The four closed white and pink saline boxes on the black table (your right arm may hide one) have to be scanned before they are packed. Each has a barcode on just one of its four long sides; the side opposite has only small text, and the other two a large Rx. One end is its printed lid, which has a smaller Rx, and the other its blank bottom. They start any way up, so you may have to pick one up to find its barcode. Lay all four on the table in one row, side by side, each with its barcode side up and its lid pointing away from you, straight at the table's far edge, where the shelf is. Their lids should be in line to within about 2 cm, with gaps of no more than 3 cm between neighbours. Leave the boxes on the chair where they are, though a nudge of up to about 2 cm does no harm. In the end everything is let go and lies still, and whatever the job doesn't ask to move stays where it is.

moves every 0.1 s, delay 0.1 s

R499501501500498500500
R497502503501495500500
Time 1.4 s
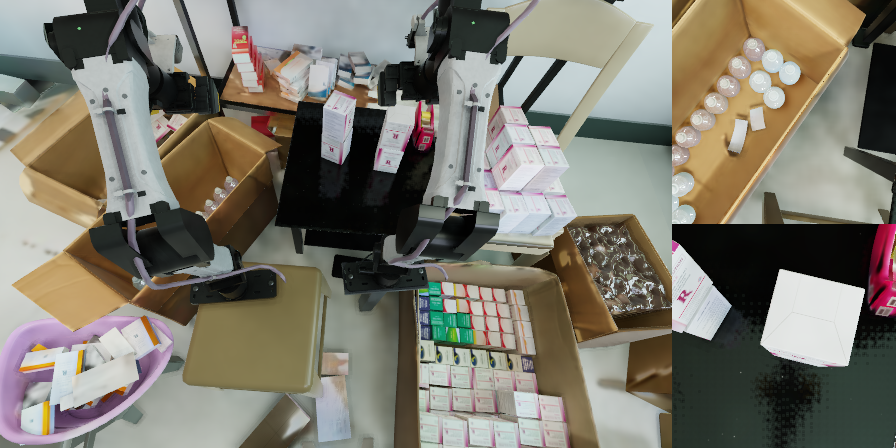C565 R543621376495586550600501508094 L431624368498588547600498508094

R494505505501491501500
R491507508502486501500
R486508511503481502500
R484510513503477502500
R483512513503474503500
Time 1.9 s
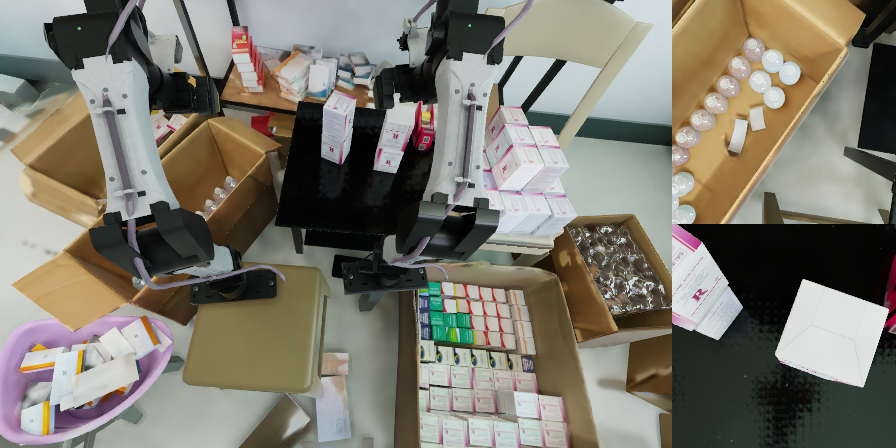C565 R539624379485585550596501527094 L431624368498588547600498508094

R483512514503473503500
R483511514504473504500
R482510514504472504500
R482511513504472504500
R481510514505472505500
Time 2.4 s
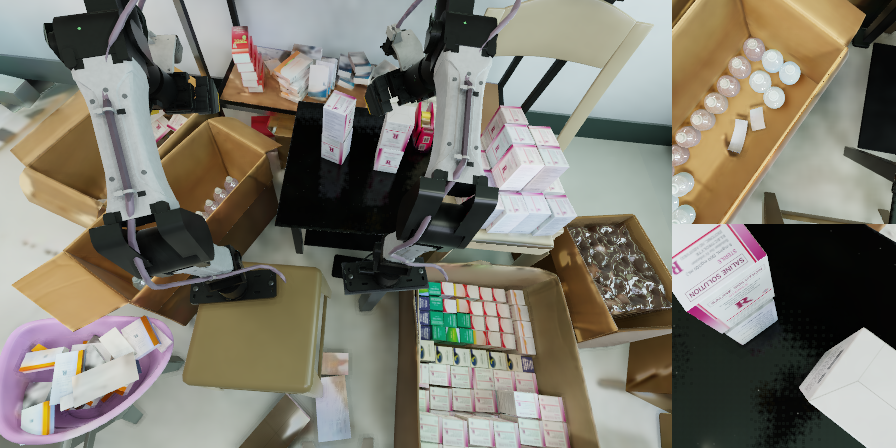C565 R533630384467584544583503556094 L431624368498588547600498508094

R482510514505472505500
R482509514505472506500
R482508514506472506500
R483505514506473506500
R483501513507475506500
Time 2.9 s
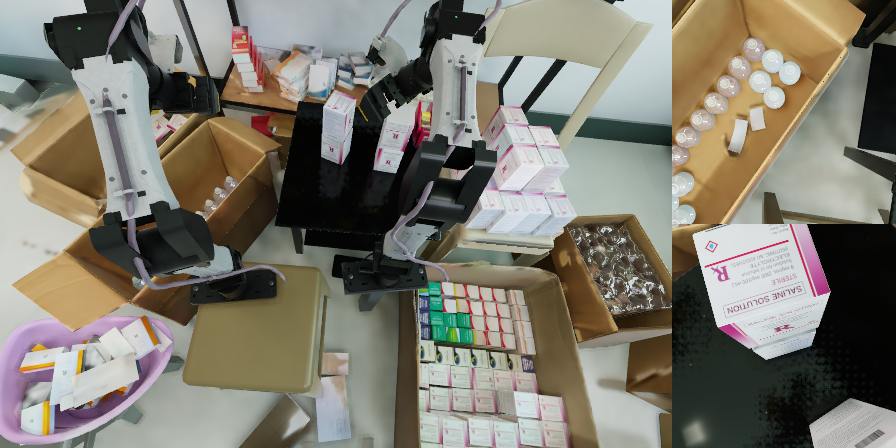C565 R528637389451582530560507580094 L431624368498588547600498508094

R482500514508477506500
R482501512507482505500
R483501510506487504500
R484501508505491504500
R488499507504494503500
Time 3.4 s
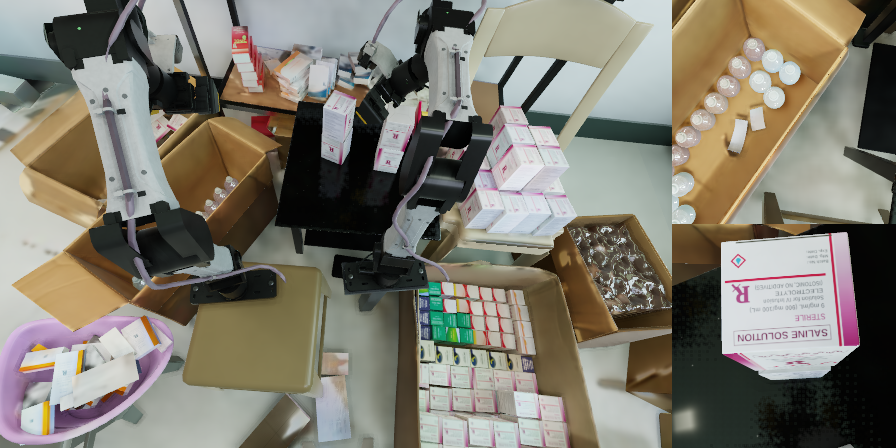C565 R524640392444579524546505589094 L431624368498588547600498508094

R490502505503496503500
R490504505502498503500
R490506503500498503500
R491504501499499503500
R492504502500499503500
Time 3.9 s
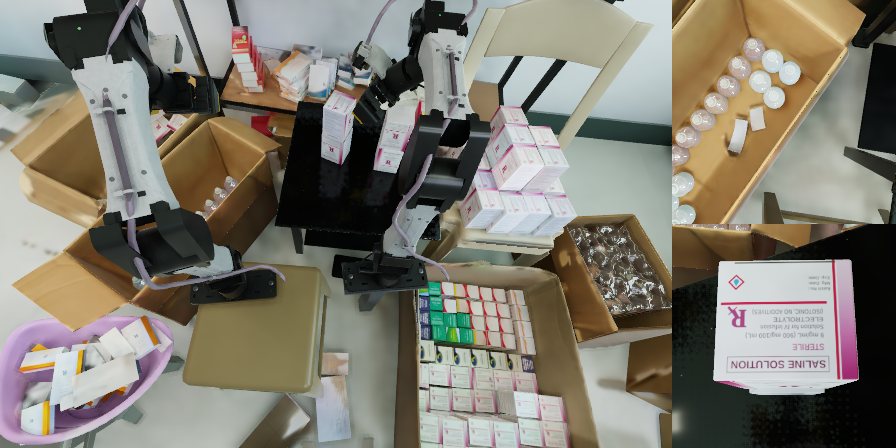C565 R521642394443578525543502590094 L431624368498588547600498508094

R492505502499500503500
R493504501499500503500
R493502501499500503500
R495501501499500503500
R495500500499501503500
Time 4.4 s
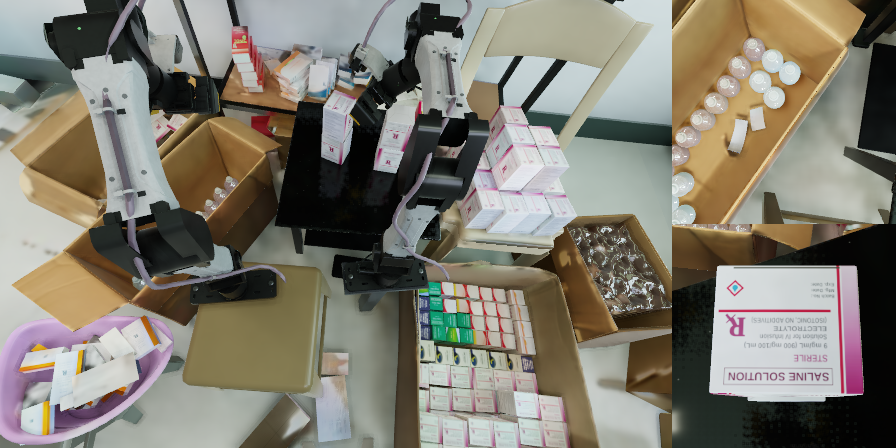C565 R520643394443578525542502591094 L431624368498588547600498508094

R496500500499501503500
R496500500499501503500
R496499500499500503500
R496499500499500503500
R496499500
R496499501
R496499500
R496499500
R496499500
R496499500
R496499500
R496499501
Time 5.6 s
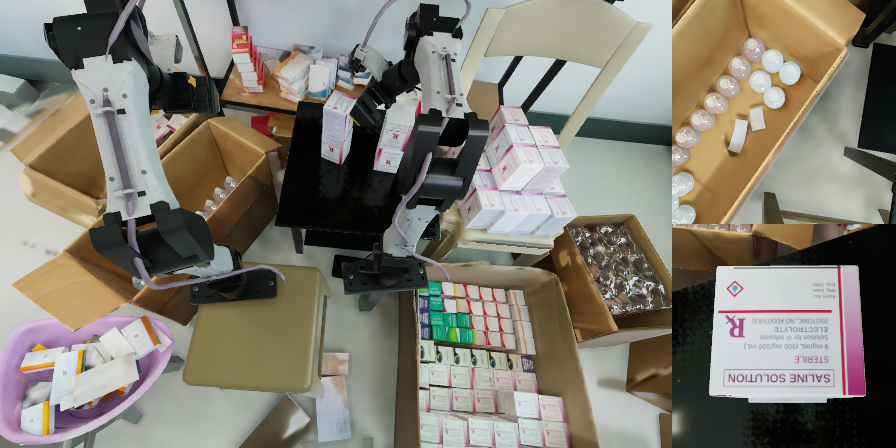C565 R520643394442578525542503591094 L431624368498588547600498508094

R497499501
R498500501
hold
hold
hold
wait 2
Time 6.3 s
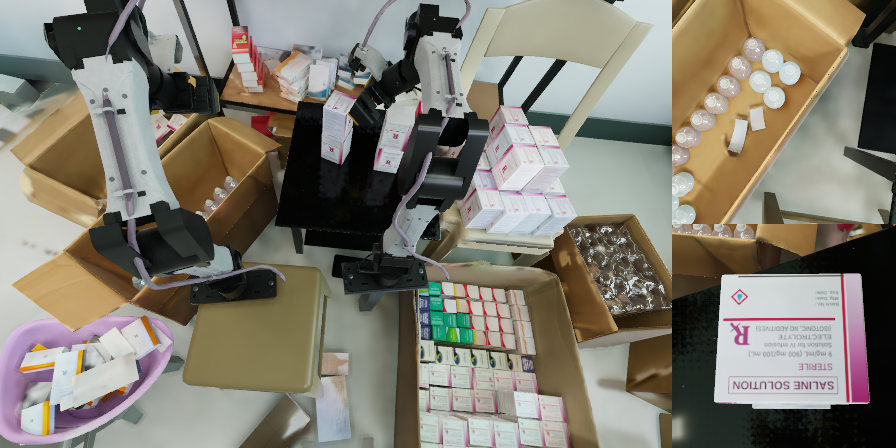C565 R519643394441577524542504591094 L431624368498588547600498508094

hold
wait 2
R495504502
R490509504
R484519505
R481527504
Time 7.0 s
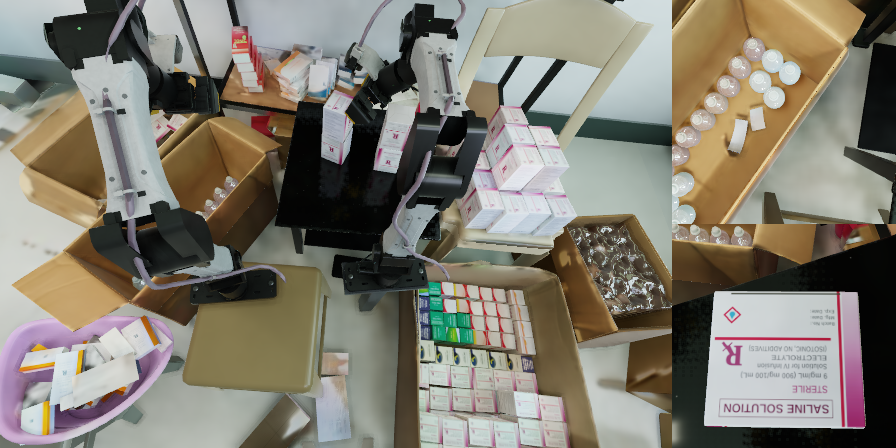C565 R516645397440576525541502591094 L431624368498588547600498508094

R482528503497501499500
R485527503496502499500
R491523502497503498500
R495519501497503498500
R499514500497503498500
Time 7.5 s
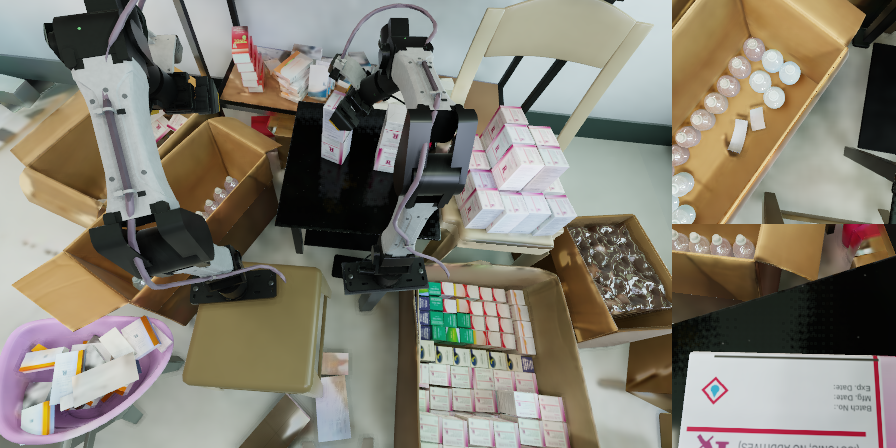C565 R508654399439575524541503591094 L431624368498588547600498508094

R501510501498502498500
R502508500499502498460
R503507500499501497460
R503506499499501497460
R503505498499501497460
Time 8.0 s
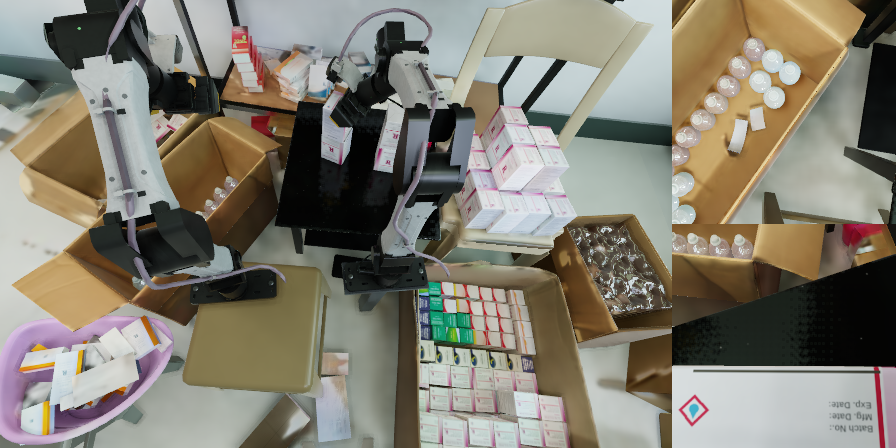C565 R508655399439575525542504591059 L431624368498588547600498508094

R503505498499501497460
R503505498499501498460
R504505498499501498460
R503498498
R503491499
R500484495499506498490
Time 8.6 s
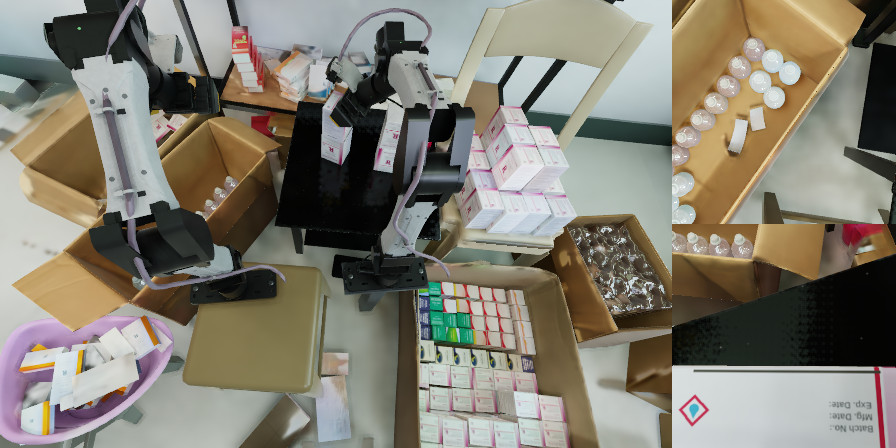C565 R508655399439576524542505591059 L431624368498588547600498508094

R497478493501510497490
R492477486501518497490
R489477479502524498490
R489483474502528499490
R491490474500531499490
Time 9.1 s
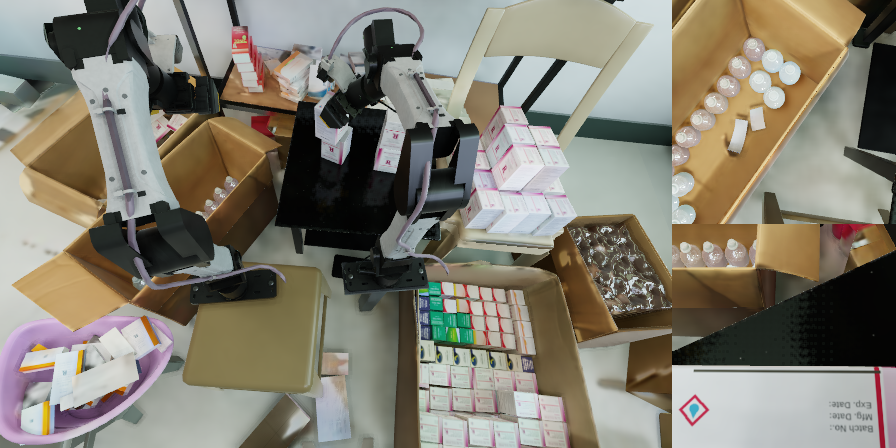C565 R501650392445577534556503583059 L431624368498588547600498508094

R494496476498533499490
R496499478499535499490
R497499480500536499490
R498499481501537498490
R500500483503537498490
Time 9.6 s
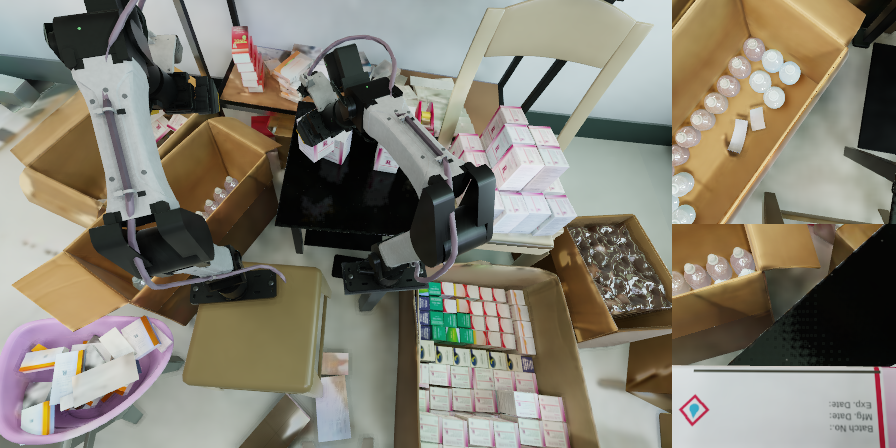C565 R492651379460579545579505561059 L431624368498588547600498508094

R501502485504538499490
R502505486505539499490
R502507486506540499490
R504514487506539499490
R505522489506538498490
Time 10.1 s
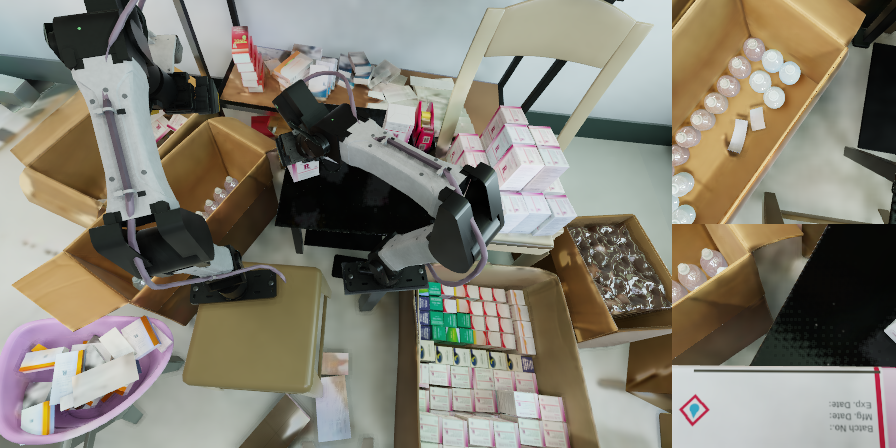C565 R484658366481581555596503528059 L431624368498588547600498508094

R509519495506531498490
R508518497507528499490
R507515499507524499490
R506517498507521499490
R509509502507516499490
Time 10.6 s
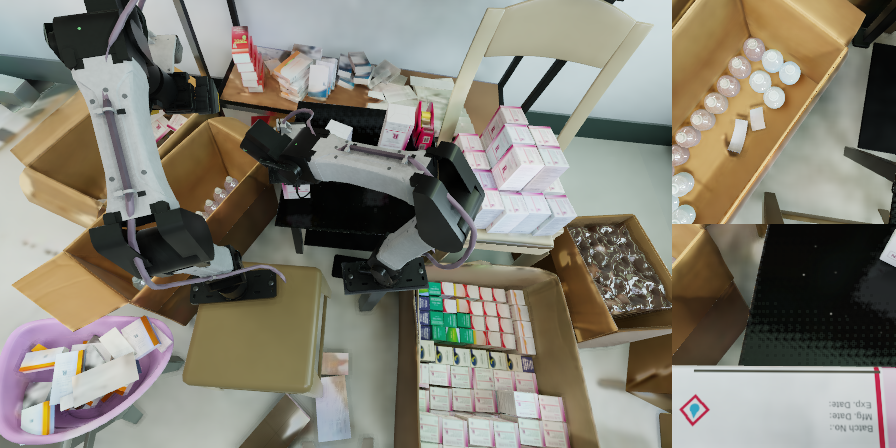C565 R482670361498583556600501503059 L431624368498588547600498508094

R509505504507513499490
R507503506507510499490
R506506504507508498490
R507506504507507498490
R506503506507506498490
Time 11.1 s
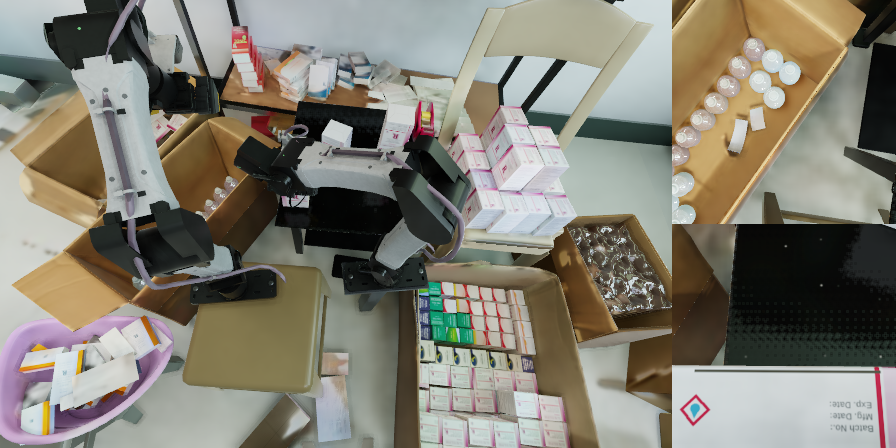C565 R482674359502583556600501495059 L431624368498588547600498508094

R507501508507505498490
R506501508507504498490
R507500508507503498490
R507499507507503497490
R507499507507502497490
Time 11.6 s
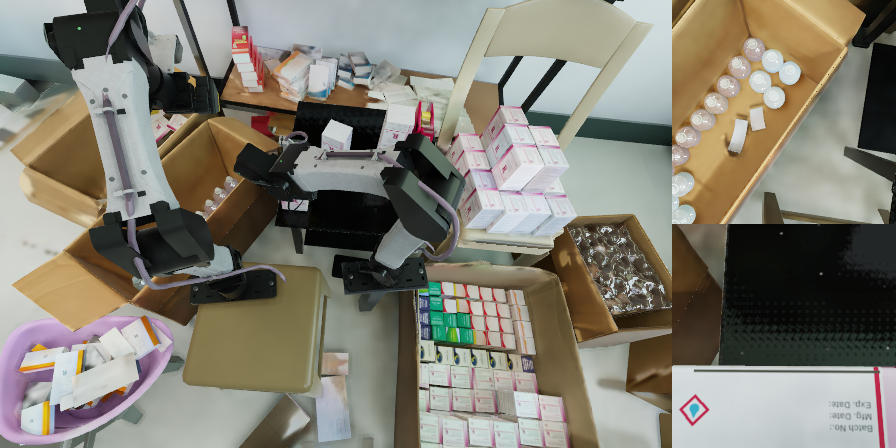C565 R482677359503583556600502492059 L431624368498588547600498508094

R507497508507502497490
R507496508507502497490
R508496507506502497490
R508496507506502497490
R508496507506502497490
R507496507506502497490
R508496507506502497490
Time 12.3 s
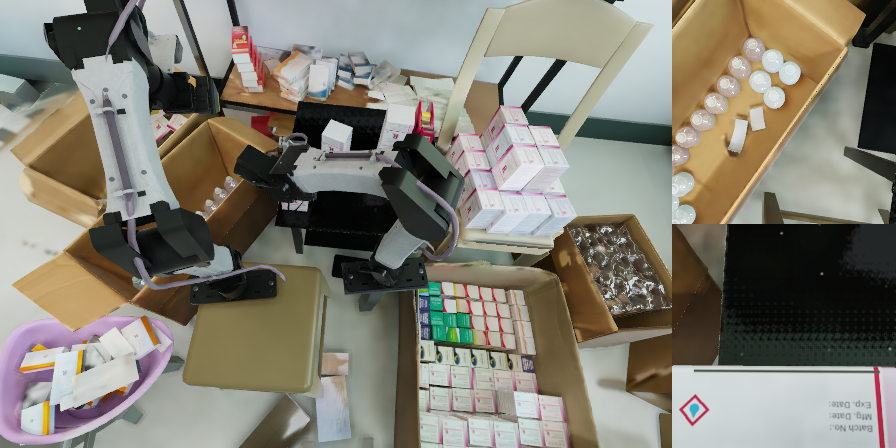C565 R482677360503582557600502492059 L431624368498588547600498508094

R507496506505502497490
R506496506505502497490
R506496506505502498490
R506495506505501498490
R506496506505501498490
R506496505504501498490
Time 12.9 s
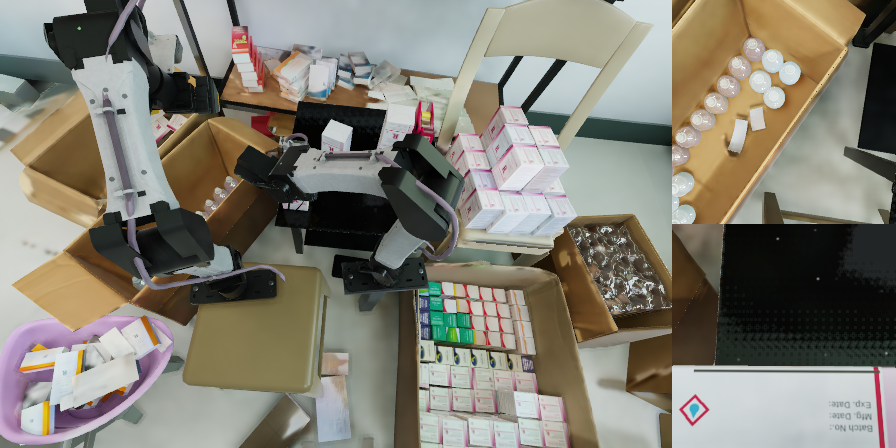C565 R482678360503581558600502492059 L431624368498588547600498508094

R506495505504501497490
R506495505504501497490
R505495505504501498490
R505495505504501498490
R506495505504501498490
R505495505504501497490
R505495505504501497490
R505495505504501498490
R506495505504501498490
R506495505504501498490
R505495505504501498490
R505495505504501497490
R507497507505501497490
R509498510507502496490
R510499510507502495490
R510499509507501495490
R509499508505501495536
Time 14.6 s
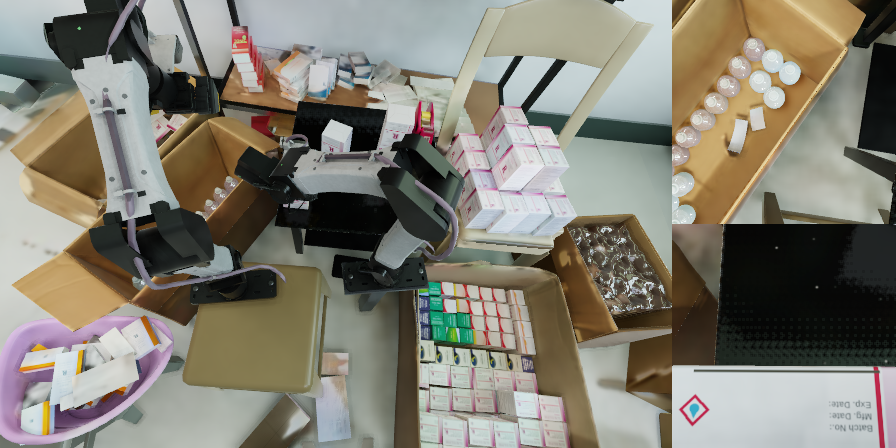C565 R483678361504579561600502491062 L431624368498588547600498508094

R508499507504501495536
R508498506504501496529
R507498506504501496500
R507497505504501496500
R507497505503500497500
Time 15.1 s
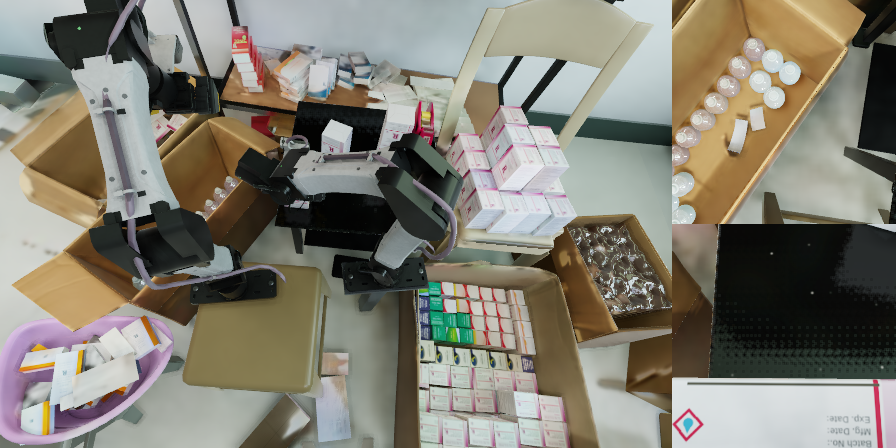C565 R483678361505579562600501490094 L431624368498588547600498508094

R506497505503500497500
R506491500503500497500
R505485495503500497500
R503474488504500498500
R498462485505501501500
R496447488509495506500
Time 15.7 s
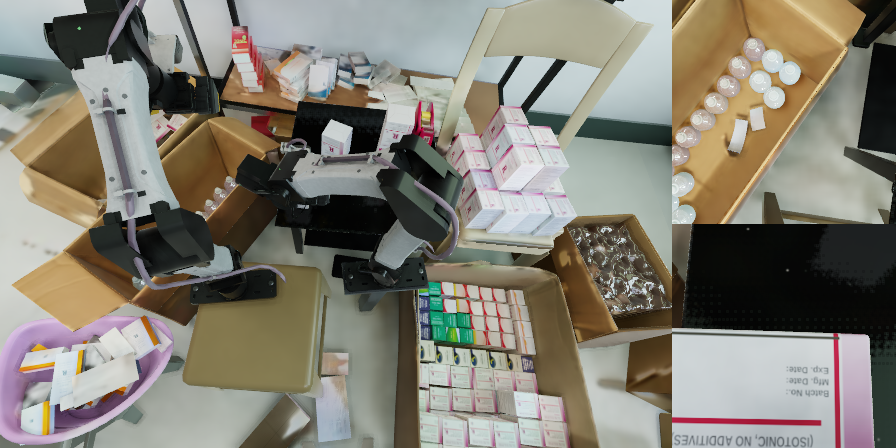C565 R486676355510580559599492493094 L431624368498588547600498508094

R498441492511490508500
R505446499512484507500
R508454506512480503500
R513466509511476499500
R518479508510474495500
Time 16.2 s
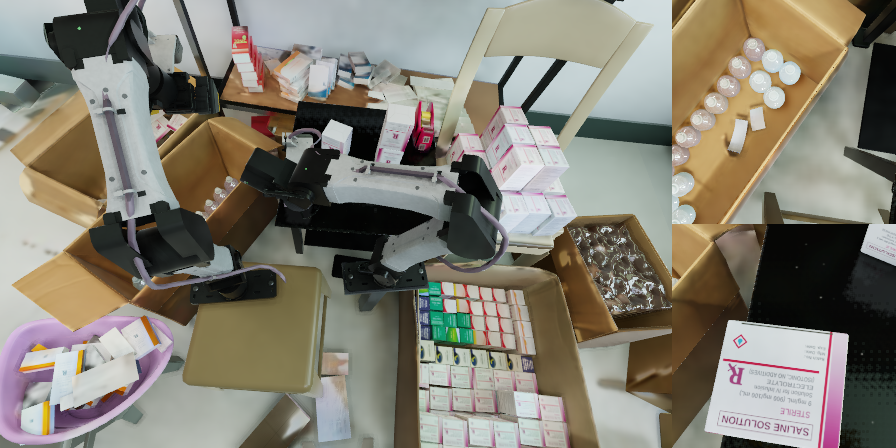C565 R486658353487573567599507511094 L431624368498588547600498508094

R519486507509473494500
R517489505508472494500
R515492503508471495500
R513495502508470495500
R510497500508469496500
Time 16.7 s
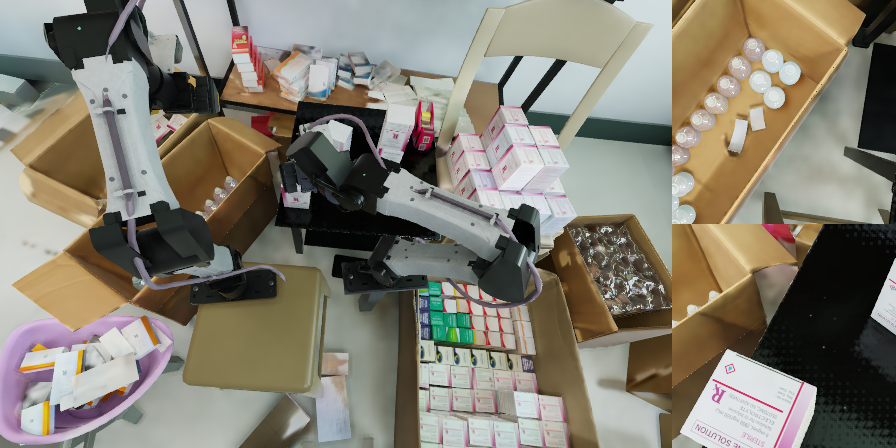C565 R494653357466565568592507539094 L431624368498588547600498508094

R508497498507468497500
R506498496507467499500
R504497495507466501500
R501500493507464502500
R499500492508463504500
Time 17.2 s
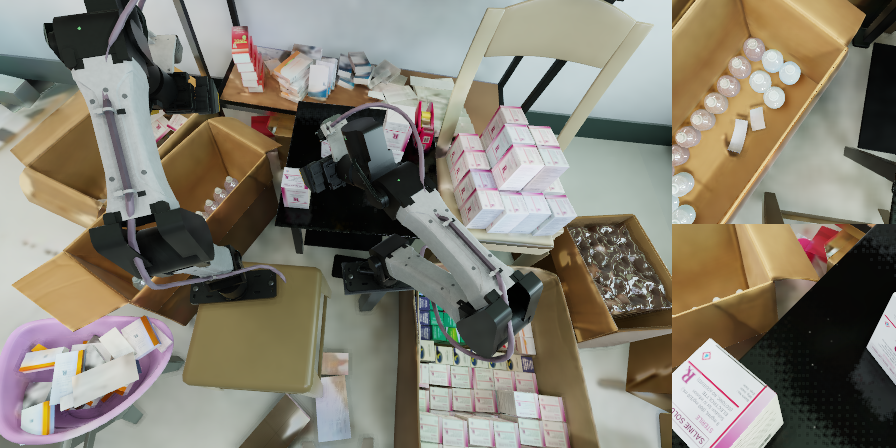C565 R501652360448560560578505563094 L431624368498588547600498508094

R498501491508462506500
R497503490508462507500
R498508489508462508500
R499509490510463509500
R500513492512465511500
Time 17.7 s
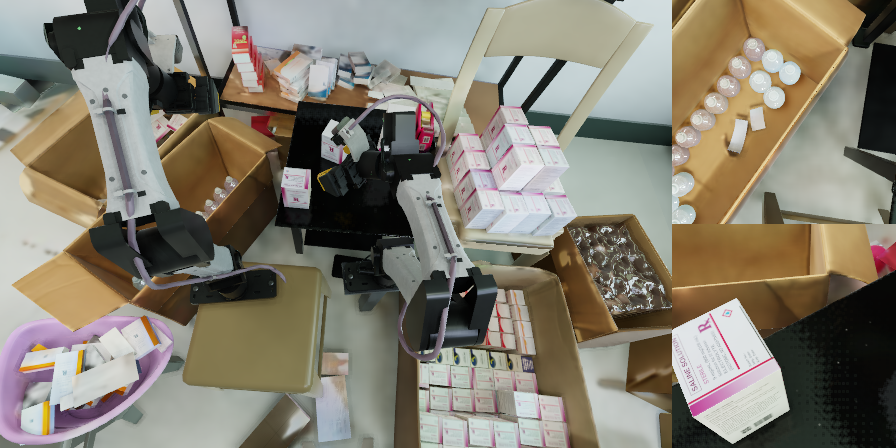C565 R505659360426557536551511585094 L431624368498588547600498508094

R501515496516466512500
R500513500518470512500
R500509504521474510500
R500498508522482508500
R496496510520488506500
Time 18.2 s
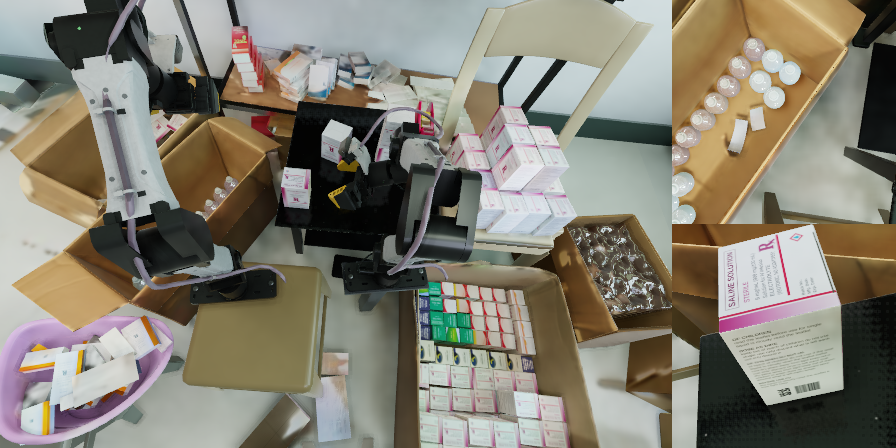C565 R506672357412546508517515597094 L431624368498588547600498508094

R493497510516491505500
R492499508511493504500
R493498505507495504500
R493496505506497503500
R492496504505499503500
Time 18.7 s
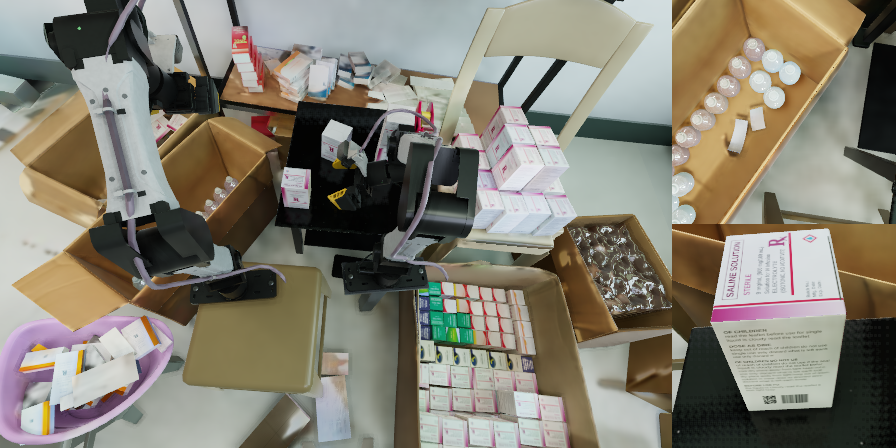C565 R504673360411544507510504599094 L431624368498588547600498508094

R491497502503499503500
R492498498499500503500
R493497498499500503500
R493497498499501503500
R494497498
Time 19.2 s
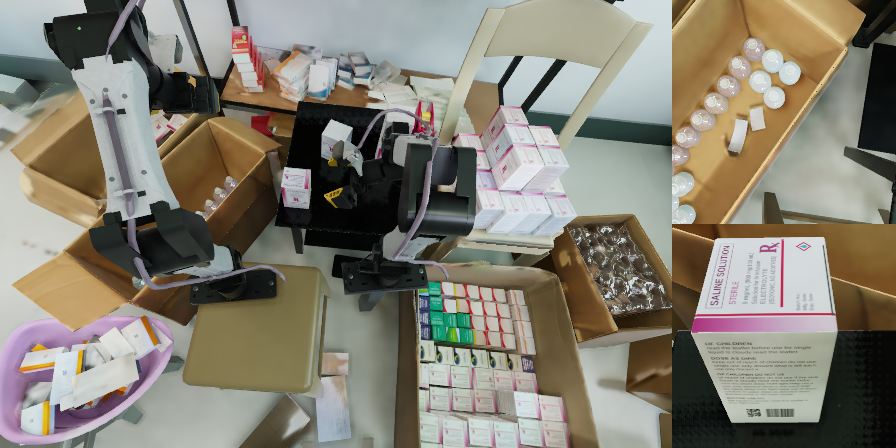C565 R502675361410544507509502600094 L431624368498588547600498508094

R494496497498501503500
R496495497
R497494497
R498494498
R498494498
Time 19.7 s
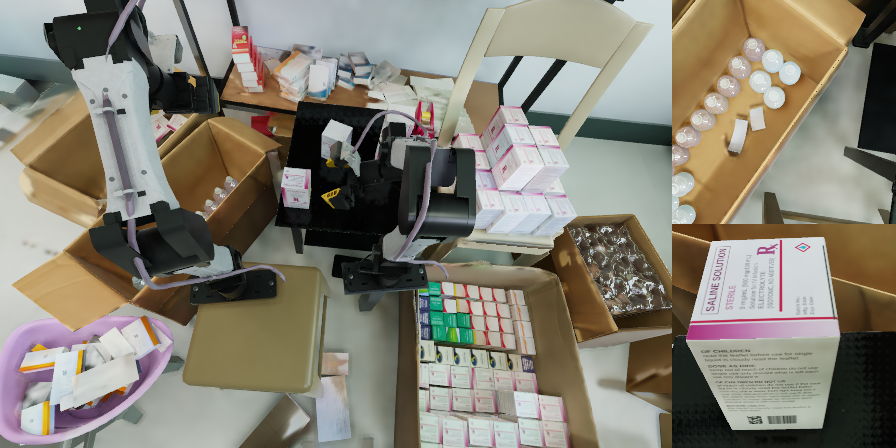C565 R501675360410544507510505599094 L431624368498588547600498508094

R498494498
R498494498502499502500
R498494498502499502500
R498494498502499502500
R498494498502499502500
R498494498502499502500
R499495499
R499496499
R500498500
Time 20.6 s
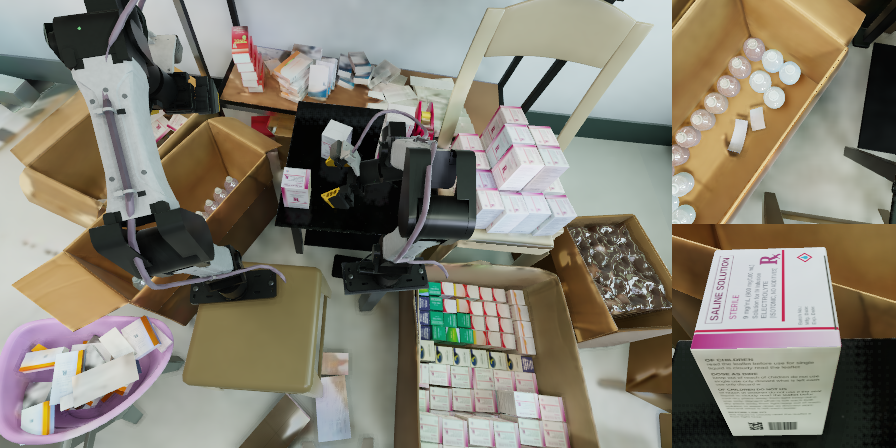C565 R500674360410542507510504599094 L431624368498588547600498508094

hold
hold
hold
R495501498
R491502496
R483506494499499501500
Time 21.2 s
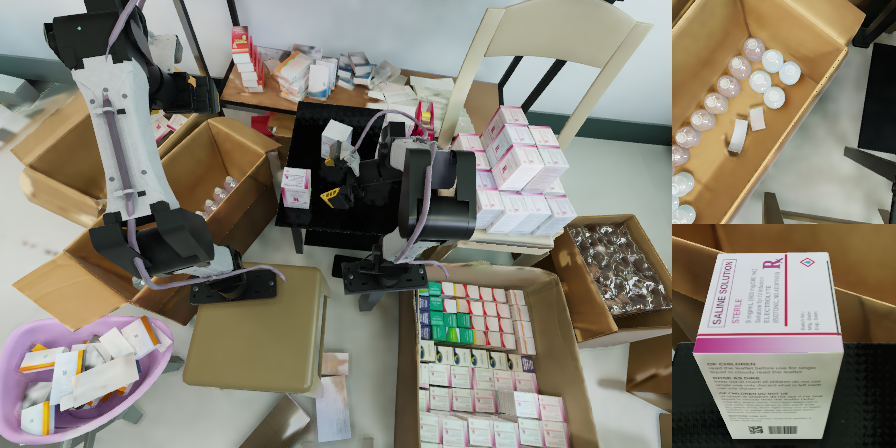C565 R499674360409542507508500600094 L431624368498588547600498508094

R478509493496500500500
R475513494493501500500
R476515496490503499500
R480516498489505498500
R483517499488506497500
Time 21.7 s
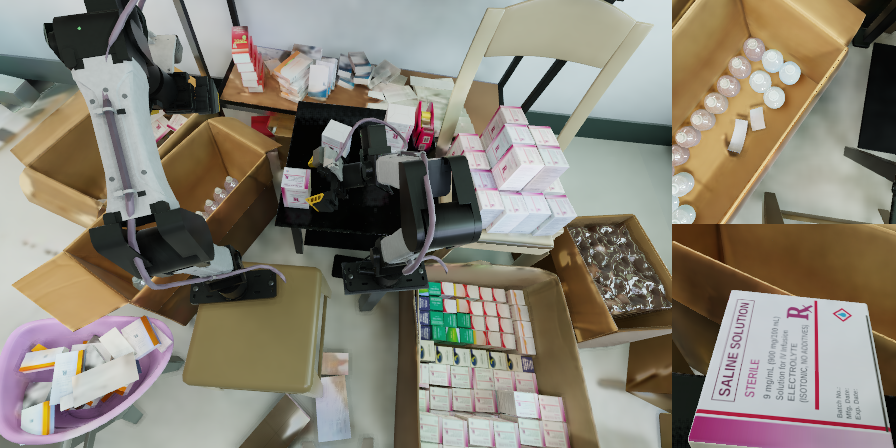C565 R488676359408538505503493600094 L431624368498588547600498508094

R489517500488506497500
R492516501489506497500
R496513501491505497500
R498511501493504497500
R500509501495504497460
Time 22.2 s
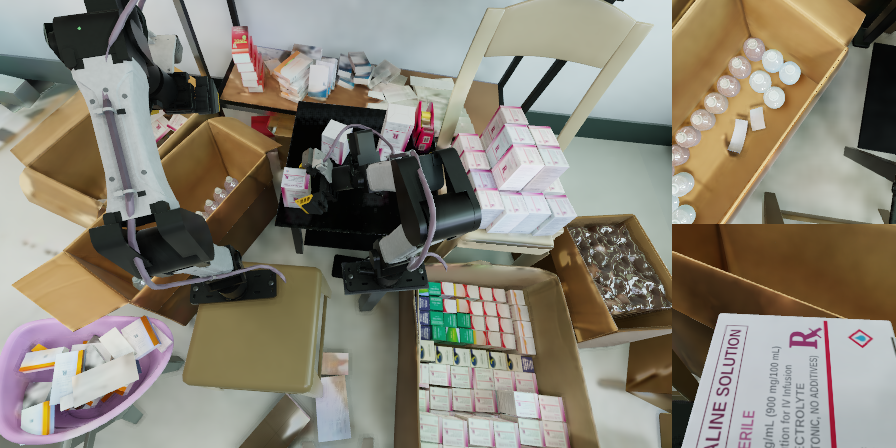C565 R484679358408539505505501600094 L431624368498588547600498508094

R501508502496503497460
R501508501497503497460
R501507501497503497460
R501507501497503497460
R501507501497503497460
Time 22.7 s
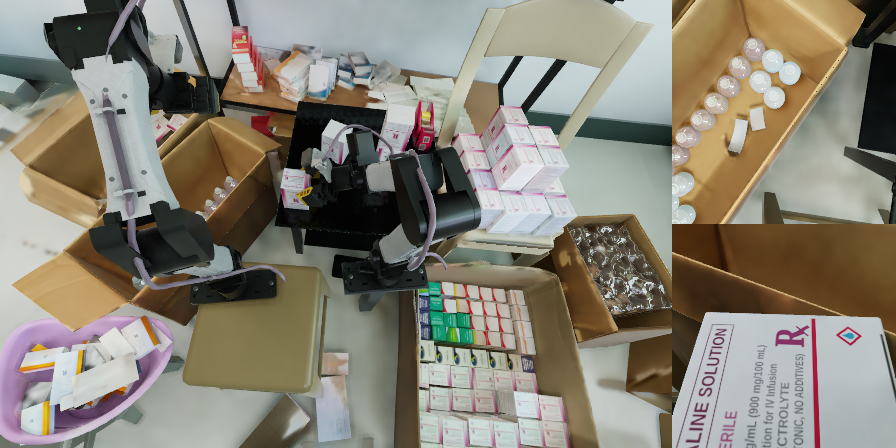C565 R484679359408539505506501600053 L431624368498588547600498508094

R501507501497503497460
R501507501497503497460
R501500501497503497490
R502493502497503497490
R502487504498506494490
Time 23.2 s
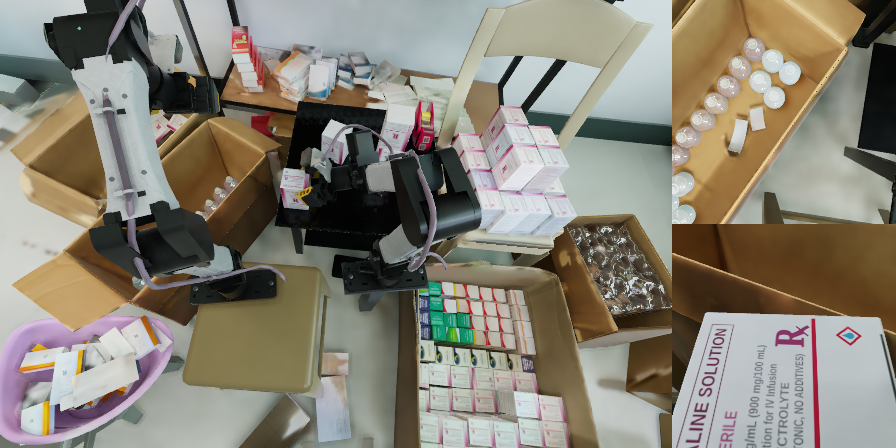C565 R484679358409541505507503600053 L431624368498588547600498508094

R501483508499508492490
R500482513500513488490
R499482518501517485490
R499482521501519484490
R500483524501521483490
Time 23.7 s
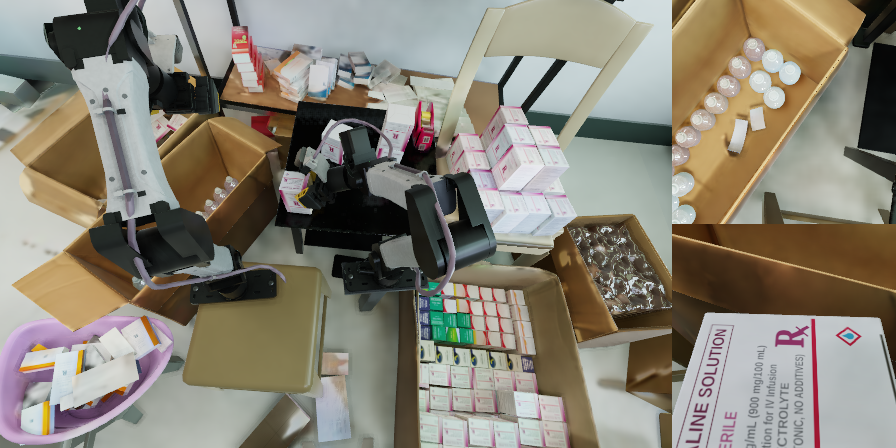C565 R484677356419558512520508598053 L431624368498588547600498508094

R501484525500522483490
R501483525500522484490
R502484525499523484490
R502484525499523484490
R501485525498523485490
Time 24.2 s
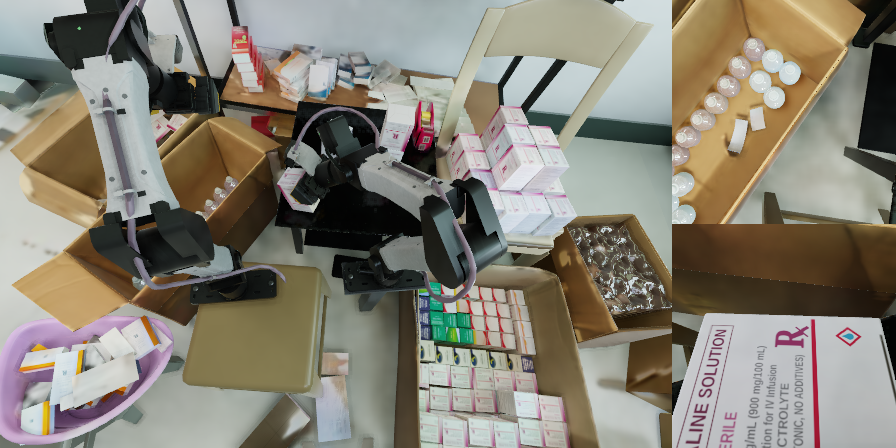C565 R484676359443579522545507589053 L431624368498588547600498508094

R501486524497523486490
R501486523496523487490
R500486523496523487490
R498486523495523488490
R497487522495522489490
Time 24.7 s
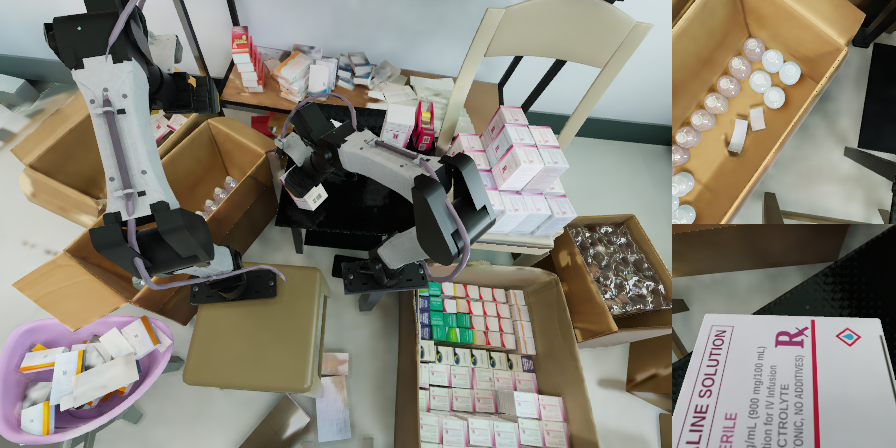C565 R485676361467592521564506576053 L431624368498588547600498508094

R497487521494522490490
R496488520494522490490
R495488519493522491490
R495490519493521492490
R495491518492521493490
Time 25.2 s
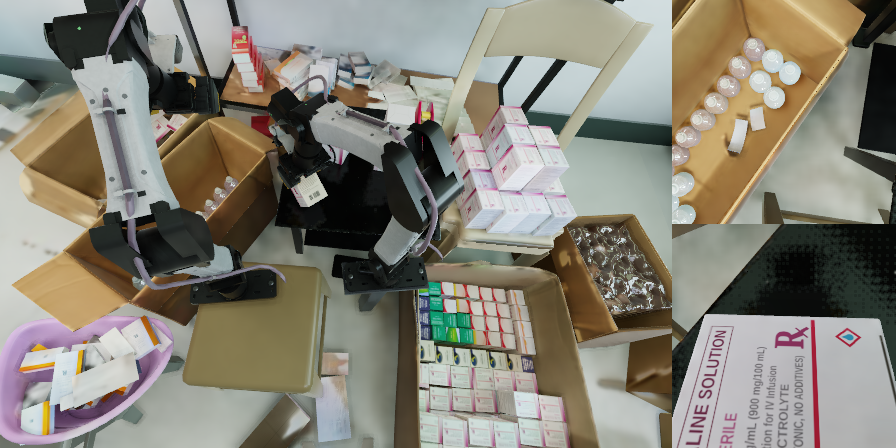C565 R486675363489599509582504557053 L431624368498588547600498508094

R495492517491521493490
R494493517490521494490
R494494517490521495490
R495495517489521496490
R495496515488521497490
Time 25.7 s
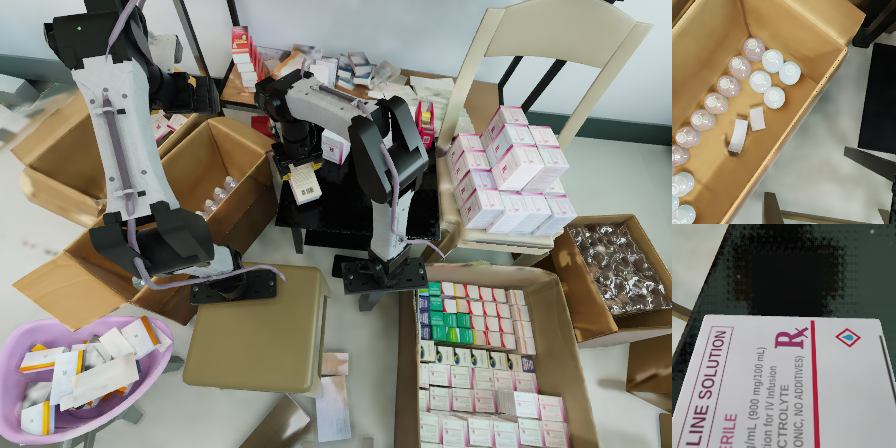C565 R485675366503600492593500536053 L431624368498588547600498508094

R494498514487521498490
R494499513486521499490
R494501513486522500490
R494502513485522501490
R494503511486520502490
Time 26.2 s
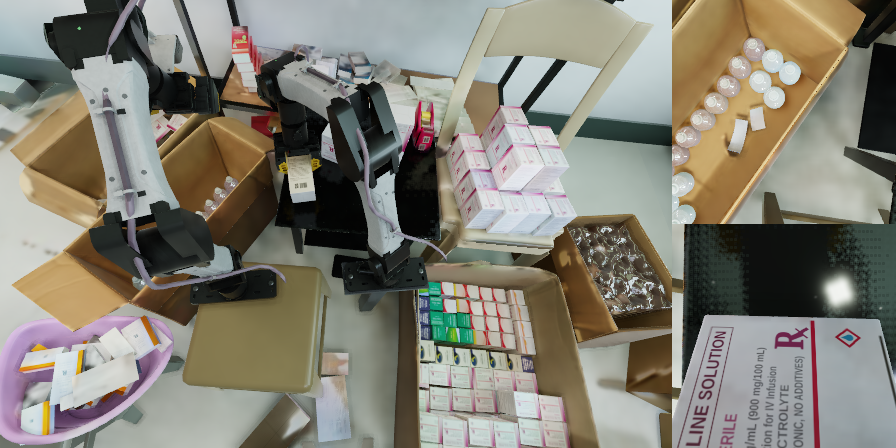C565 R485676368505595469599498511053 L431624368498588547600498508094

R493504510488517503490
R493506509491514504490
R494506508493511504490
R496504507495508503490
R496504507497506503490
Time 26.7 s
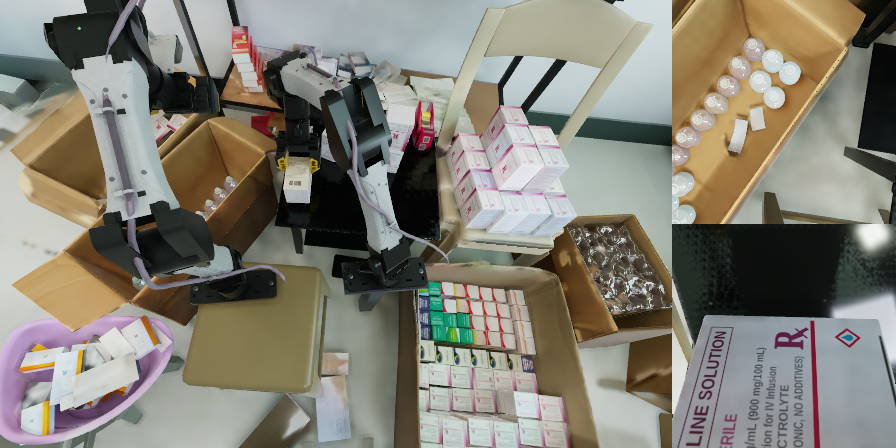C565 R484680369499590456600499495053 L431624368498588547600498508094

R497504507499504503490
R497505507499503502490
R498505507500503502490
R499506506500503502490
R500506506500502502490
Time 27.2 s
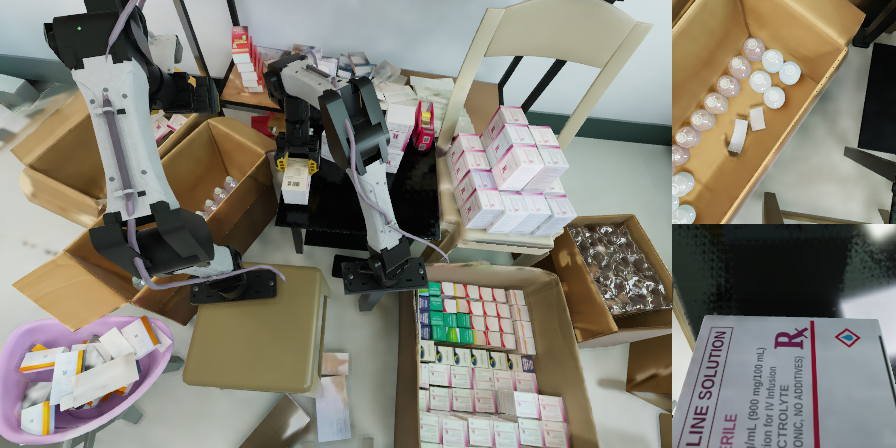C565 R483682370497590456600500493053 L431624368498588547600498508094

R501505504
R502504503
R502504503
R502504503
R502504503
R502504503
R502504502
R501503501
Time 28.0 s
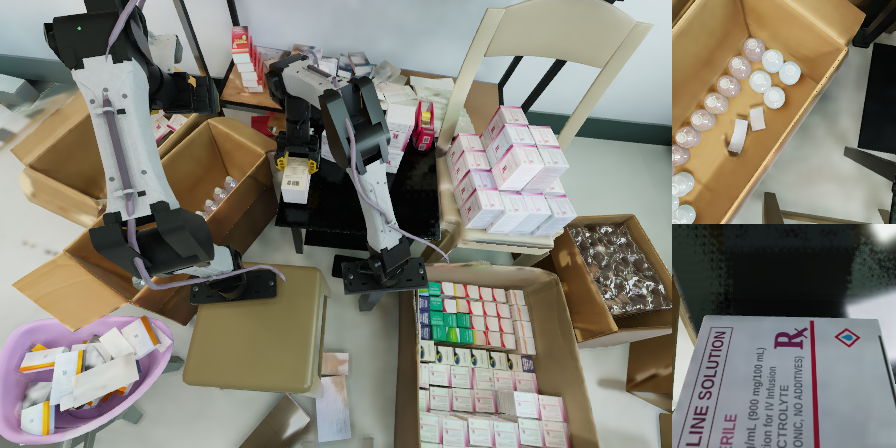C565 R483683370496590456600500492053 L431624368498588547600498508094

hold
hold
hold
hold
hold
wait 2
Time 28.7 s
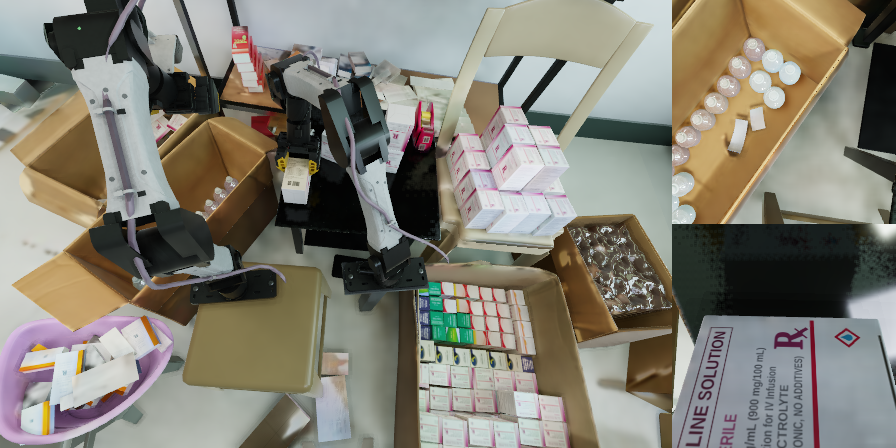C565 R483683370496589455600500491053 L431624368498588547600498508094

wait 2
R500504502
R500508503
R500511504
R501512503
R502509501
R502507501
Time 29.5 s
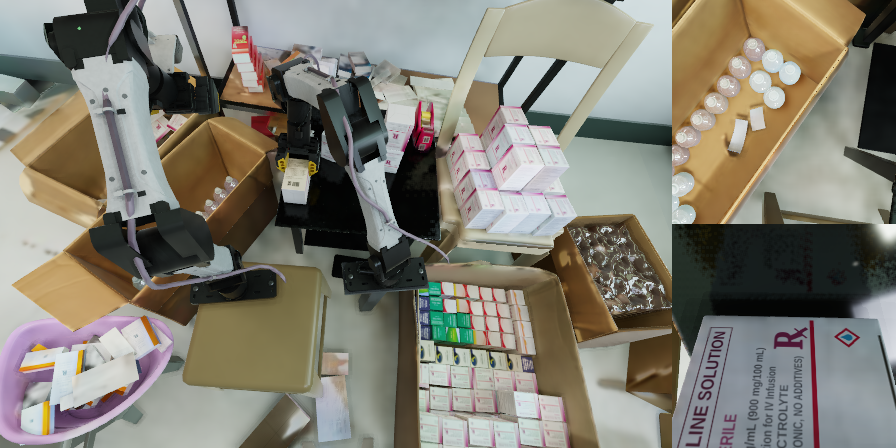C565 R483687372495590456600501491053 L431624368498588547600498508094

R502504500499500500540
R501503500500500500540
R501502500500499499533
R501502499
R501502499
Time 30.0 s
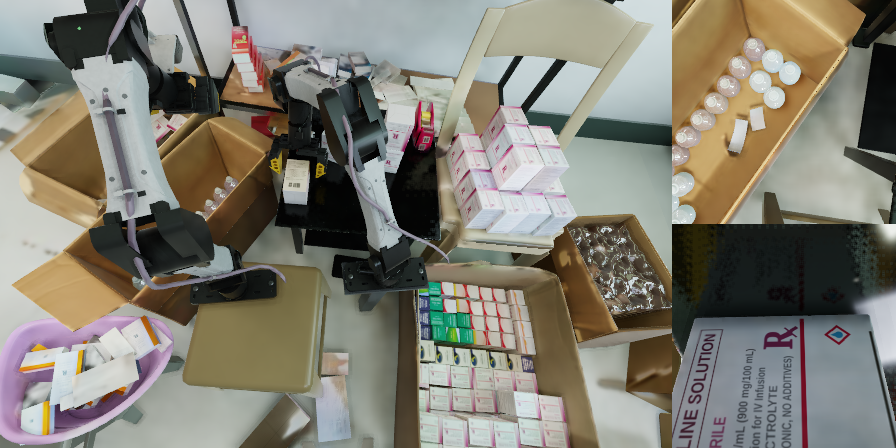C565 R483688372494589455600502490094 L431624368498588547600498508094

R501502499
R501501499
hold
R502493502
R502485504
R501474507506499499500
R500465510512499500500
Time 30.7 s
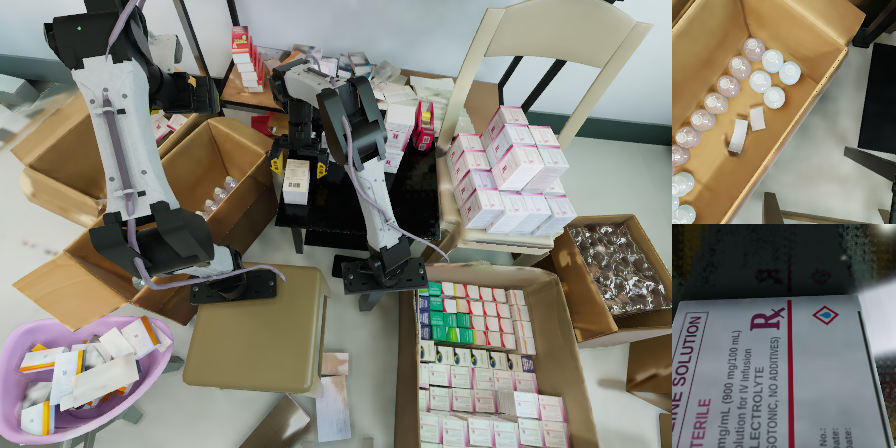C565 R483686372495588454600500491094 L431624368498588547600498508094

R505453510519496499500
R508439512525493499500
R513435515528489499500
R517441515527485498500
R521450514524482497500
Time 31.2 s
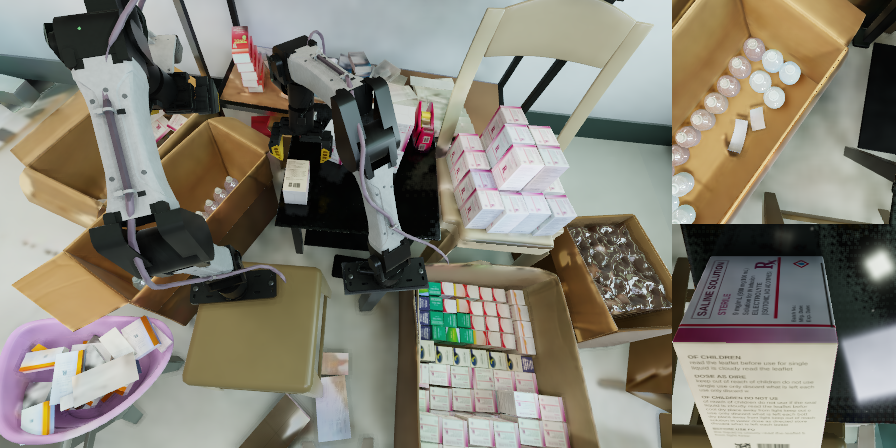C565 R488668375499597476600501500094 L431624368498588547600498508094

R523455513523480497500
R525457514522477498500
R527457514521476499500
R529462514518474499500
R533467513515473498500
